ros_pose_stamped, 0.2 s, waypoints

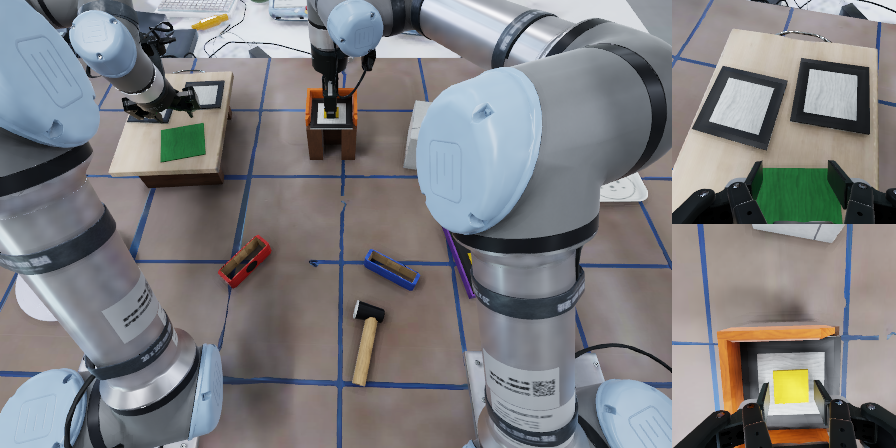R 658 28 134, 0 0 -100, -100 -2 0, 44. L 609 383 155, 45 12 -88, 25 -97 0, 62. Camera 4 -2 725, 49 2 -87, 2 -100 -1
right_pose: {position: {x: 0.6581, y: 0.0284, z: 0.1344}, orientation: {x: 0.714, y: -0.700, z: -0.002, w: 0.000}}
right_gripper: {position: 0.0439}
left_pose: {position: {x: 0.6085, y: 0.3830, z: 0.1547}, orientation: {x: -0.963, y: -0.123, z: -0.239, w: 0.032}}
left_gripper: {position: 0.0622}

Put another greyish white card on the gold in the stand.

right_pose: {position: {x: 0.6581, y: 0.0284, z: 0.1544}, orientation: {x: 0.711, y: -0.703, z: 0.000, w: 0.000}}
left_pose: {position: {x: 0.6090, y: 0.3831, z: 0.1545}, orientation: {x: -0.963, y: -0.123, z: -0.239, w: 0.029}}
left_gripper: {position: 0.0617}
